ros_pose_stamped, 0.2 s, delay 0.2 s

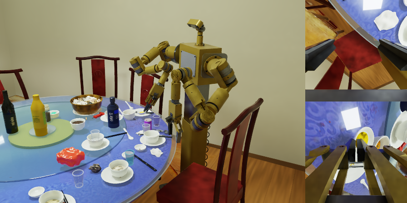R 312 -135 83, 48 -8 -87, 86 -15 48, 3. L 352 490 145, 1 1 -100, 3 -100 -1, 91. Camera 931 1744 877, -32 -88 -34, -94 34 0
right_pose: {position: {x: 0.3122, y: -0.1349, z: 0.0832}, orientation: {x: 0.739, y: 0.625, z: 0.162, w: 0.190}}
right_gripper: {position: 0.0031}
left_pose: {position: {x: 0.3517, y: 0.4899, z: 0.1453}, orientation: {x: -1.000, y: -0.014, z: -0.003, w: 0.004}}
left_gripper: {position: 0.0910}

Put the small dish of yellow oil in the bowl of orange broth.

right_pose: {position: {x: 0.3344, y: -0.1474, z: 0.1235}, orientation: {x: 0.740, y: 0.623, z: 0.163, w: 0.193}}
right_gripper: {position: 0.0003}
left_pose: {position: {x: 0.3518, y: 0.4899, z: 0.1454}, orientation: {x: -1.000, y: -0.014, z: -0.004, w: 0.004}}
